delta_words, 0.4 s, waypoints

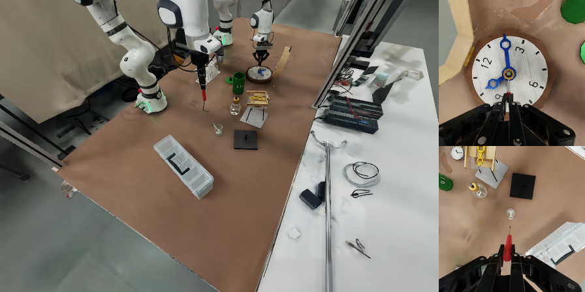R -84 498 687, 1 100 0, 10 0 -99, 16. L 311 780 1343, 0 99 -16, -100 0 -1, 8. Camera 857, -1 82 57, 100 2 0

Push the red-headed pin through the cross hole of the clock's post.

R right 0 close 16 L down 1 near 1 ccw 1 tipleft 1 close 8
